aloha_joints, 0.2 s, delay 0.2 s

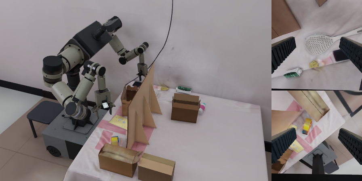R joints -148 -61 47 105 88 -132 -65, 329 -438 382, -1 -1 -100, -69 -72 2, 76. L joints 8 90 94 93 -1 -124 -69, 340 310 180, 10 3 -99, -90 42 -8, 76. Camera 886 -1413 1325, -28 78 -56, 94 34 0
[0.132, 1.571, 1.644, 1.620, -0.017, -2.159, -1.211, 1.00, -2.578, -1.073, 0.815, 1.837, 1.539, -2.312, -1.136, 1.00]

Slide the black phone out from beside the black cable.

[0.225, 1.490, 1.442, 1.280, 0.340, -1.869, -1.223, 1.00, -2.578, -1.073, 0.815, 1.837, 1.539, -2.312, -1.136, 1.00]
